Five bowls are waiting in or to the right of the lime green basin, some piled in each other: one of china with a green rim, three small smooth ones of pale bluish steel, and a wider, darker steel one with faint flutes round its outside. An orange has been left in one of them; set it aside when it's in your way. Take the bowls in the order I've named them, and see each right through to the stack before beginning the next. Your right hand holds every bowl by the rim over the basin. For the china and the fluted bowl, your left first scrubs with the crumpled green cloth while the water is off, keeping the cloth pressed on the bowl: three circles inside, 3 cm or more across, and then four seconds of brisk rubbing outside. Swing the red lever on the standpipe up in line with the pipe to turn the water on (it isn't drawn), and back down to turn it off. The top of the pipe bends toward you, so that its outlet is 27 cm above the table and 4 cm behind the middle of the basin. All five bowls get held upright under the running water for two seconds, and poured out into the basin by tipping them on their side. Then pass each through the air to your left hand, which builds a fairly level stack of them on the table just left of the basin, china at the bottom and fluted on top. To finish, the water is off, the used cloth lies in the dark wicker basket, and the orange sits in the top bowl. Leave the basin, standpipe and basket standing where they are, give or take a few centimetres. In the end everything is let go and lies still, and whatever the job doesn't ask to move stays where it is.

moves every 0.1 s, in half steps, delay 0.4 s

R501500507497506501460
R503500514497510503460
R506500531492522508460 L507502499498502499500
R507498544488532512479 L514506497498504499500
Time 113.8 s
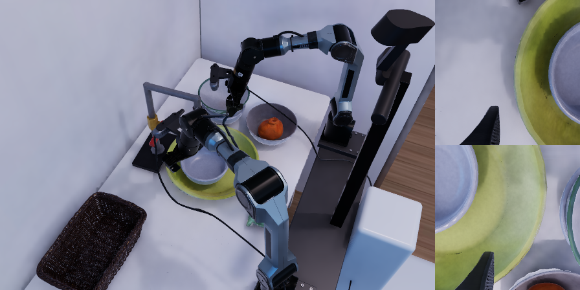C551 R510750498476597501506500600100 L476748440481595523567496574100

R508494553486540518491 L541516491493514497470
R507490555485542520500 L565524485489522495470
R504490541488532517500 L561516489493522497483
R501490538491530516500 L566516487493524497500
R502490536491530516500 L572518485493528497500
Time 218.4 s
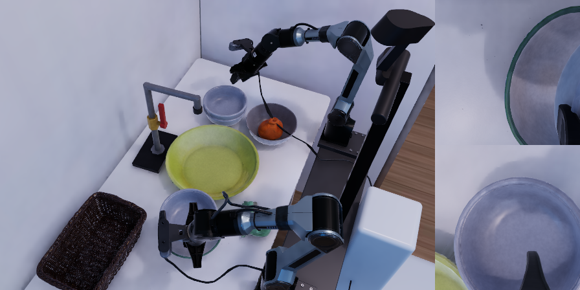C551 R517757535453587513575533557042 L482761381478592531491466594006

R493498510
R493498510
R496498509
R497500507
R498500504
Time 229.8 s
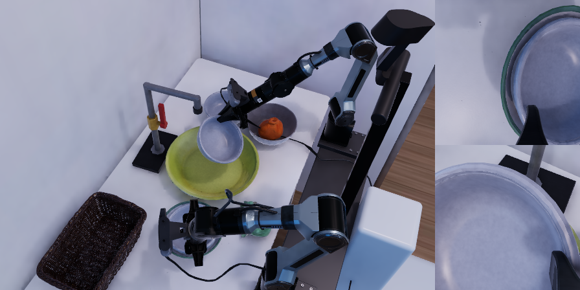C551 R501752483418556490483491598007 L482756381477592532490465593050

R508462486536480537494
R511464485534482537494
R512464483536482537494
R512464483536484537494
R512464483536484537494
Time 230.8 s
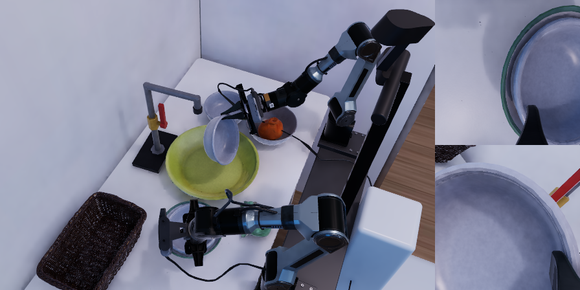C551 R504743477405525483471441575007 L482756381477592532490465593050

R511488489525494524494
R513490490523494523494
R514490488524494521494
R513492490522496520494
R512492492519496517494
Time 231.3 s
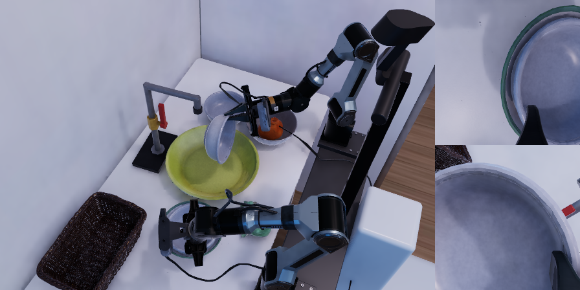C551 R506739473403511478479420557007 L482756381477592532490465593050

R511494496512498512494
R509496499506500507494
R506498501502500505494
R506498502
R506498502
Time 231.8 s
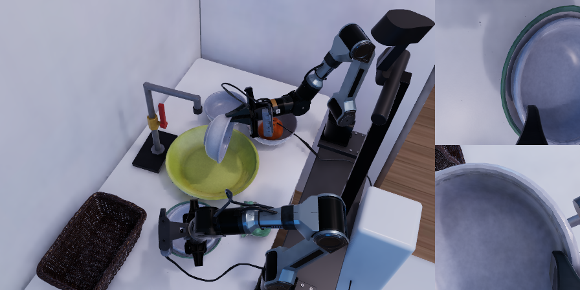C551 R507738471403503475486412544007 L482756381477592532490465593050

R507498503
R505498504
hold
hold
hold
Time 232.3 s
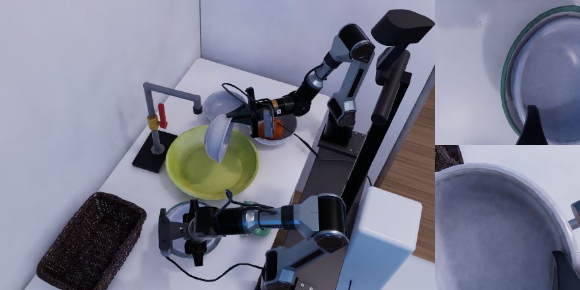C551 R507737470403502474487411543007 L482756381477592532490465593050

hold
hold
R497502501495500496494
R495504502492500494494
R491508505480500485494
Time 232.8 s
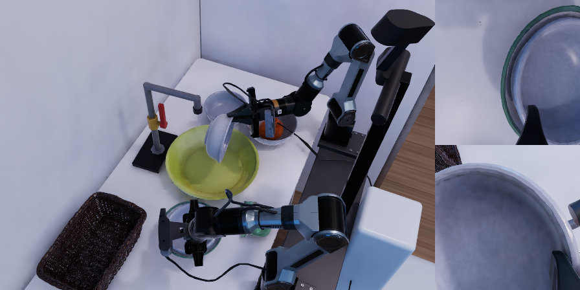C551 R508737470403501474488410543007 L482756381477592532490465593050

R485510509468502478494
R481512509462502473494
R479506508458502471494
R479506508458504471494
R480508507459504469494
R482510507459506469494
R482510506460508467494
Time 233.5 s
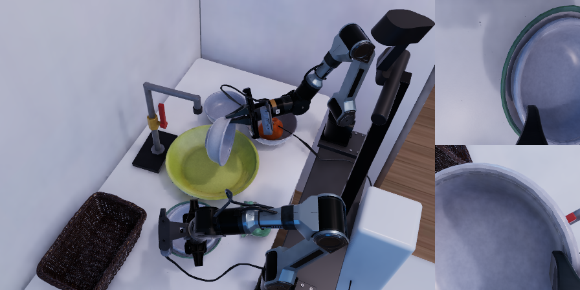C551 R506741472404509475478420556007 L482756381477592532490465593050

R485512504460510467494
R485512504460512467494
R487512505460514466494
R489514504462514466494
R492514503464516467494
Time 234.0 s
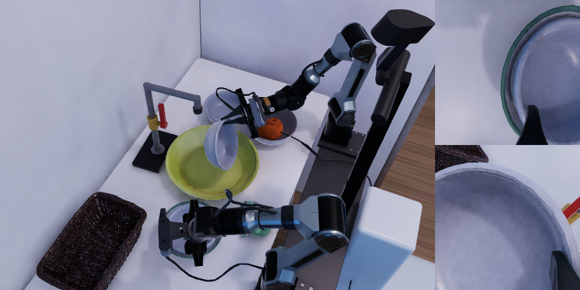C551 R503745473406523475466445576007 L482756381477592532490465593050

R495514502464518467494 L501500503
R497516501465520465494 L508494521498506499500
R499516497466520463494 L515488537498512499500
R502514496468520467494 L524480556498518499500
R503514493474520469494 L530476567499520497500
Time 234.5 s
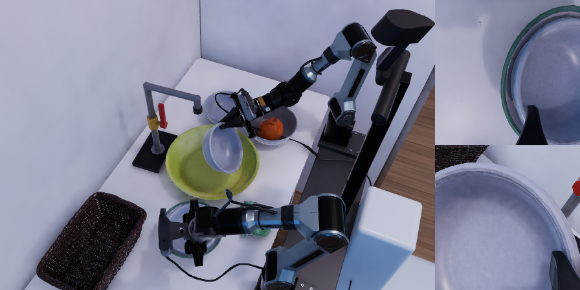C551 R502749473411539476465474590007 L482756381477592532490465593050

R503510493478516475494 L528478562499518497500
R505510493480518476494 L529478565499516497500
R505510493478520475494 L530478567499518497500
R506510492482518477494 L529480565497516497500
R508510492481522474494 L529482565497516497500
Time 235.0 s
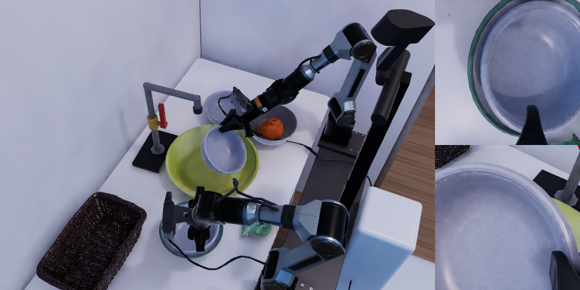C551 R502753473418553478475500597007 L486752390481592534500466594050

R510510491481524474494 L530482567495514496500
R510510491482522475494 L529484565495512496500
R511508489484526476494 L528484566497510497500
R512508488486526477494 L529484569497510497500
R510506491488526477494 L526484566496510498500
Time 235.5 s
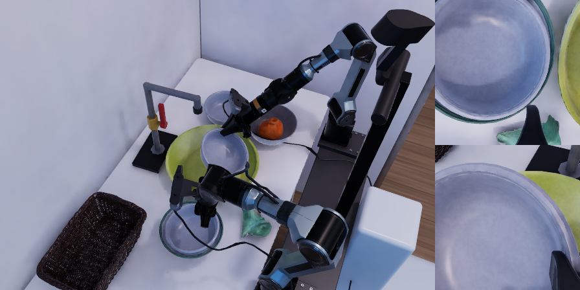C551 R504756471424562481487515598007 L492747404486592536512466593050

R511504494489526480494 L525486559496506498500
R511504494493524482494 L520490550
R511502494492524483494 L519492543496502498500
R508500497495520487494 L513494536
R506498501496516489494 L510498526
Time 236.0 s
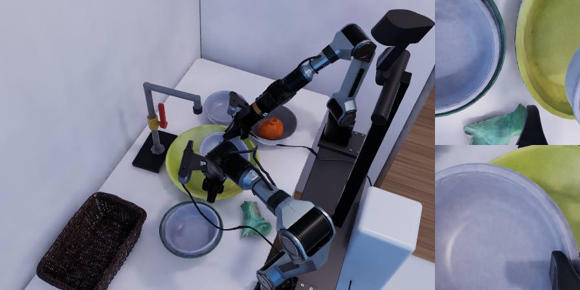C551 R507758468432572485507527596007 L498741420490593536520466592050

R507498499496518489494 L508500521
R508498497498518490494 L507502518498502499500
R509500495497520488494 L506500518
R508498497498520488494 L504500515
R507498499499518491494 L503502512
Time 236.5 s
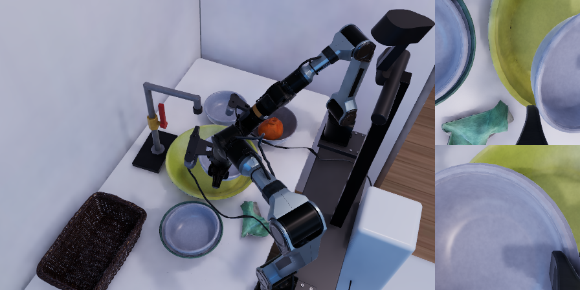C551 R509759467437577489521531593007 L502739428491593536521466592050

R507498499499518491494 L501504507
R507496499499518491494 L498506504
R506496502501514494494 L497508501
R502496505502508496494 L498508499
R501496507503506499494 L498508499
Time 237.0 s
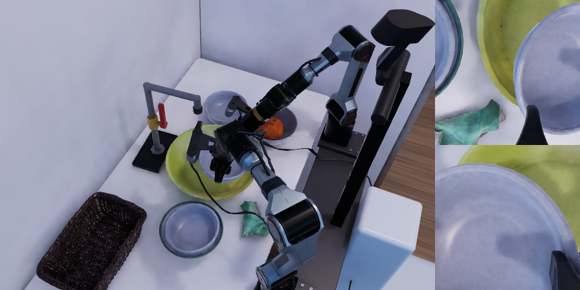C551 R511759465441580493533532589007 L503738431491593537522466591050

R499494506 L498508499
R501496507 L500506500
R501496509
R499496506
R498496504
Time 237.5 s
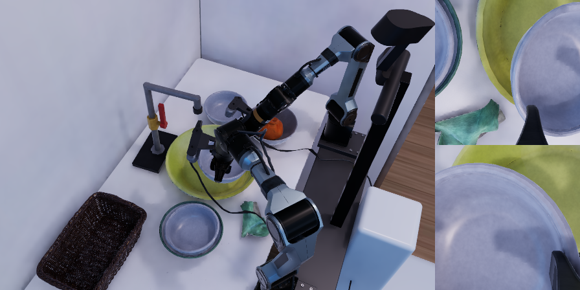C551 R511759464442581495538533587007 L503738431491593536522466592050

R499496502
hold
hold
hold
hold
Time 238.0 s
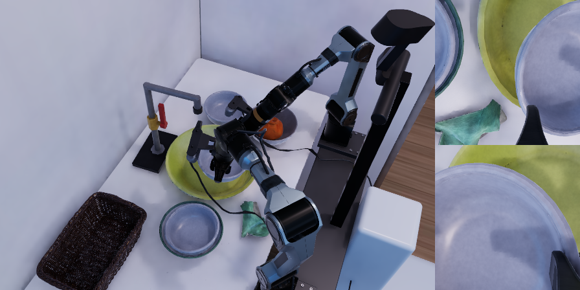C551 R511759465442582497539531587007 L503739431491593536522467592050

L496514498
L494530498
L491556496
L486570496503500503500
L486568498
L486558503
L489548506
L491540507
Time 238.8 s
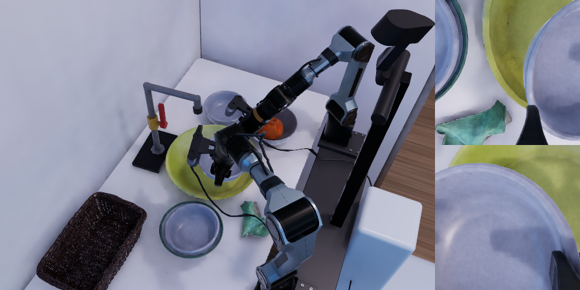C551 R511759465442582497539531587007 L503746430491594534523469592050

L492534508
L493528506
L493520506
L493518506
L495518507
